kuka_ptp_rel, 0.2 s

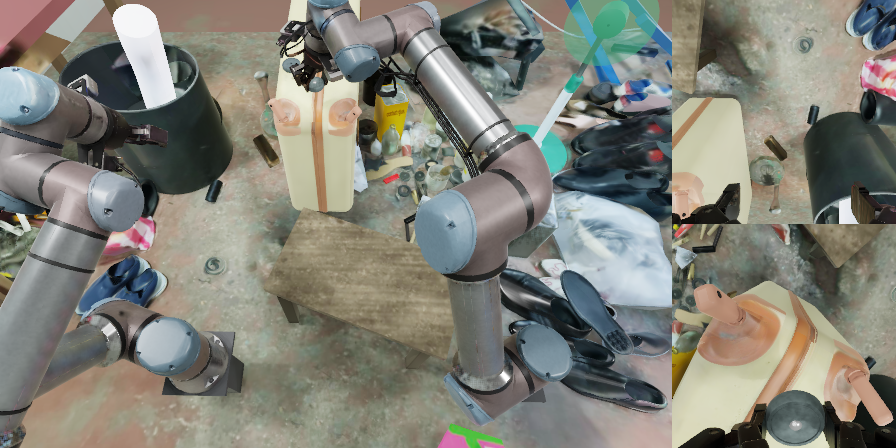R joints 119 -58 49 -101 -90 1, 636 103 660, 29 16 -94, -47 88 0, 47. L joints 71 -127 111 -103 -82 -15, 374 452 728, 50 -3 -86, 2 100 -2, 88. Camera -168 24 1349, 49 2 -87, 2 -100 -1

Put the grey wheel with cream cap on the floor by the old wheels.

R: PTP_REL {A1 -1.68, A2 -2.11, A3 2.89, A4 -0.78, A5 0.56, A6 -1.59}
R: GRIP(6.7)
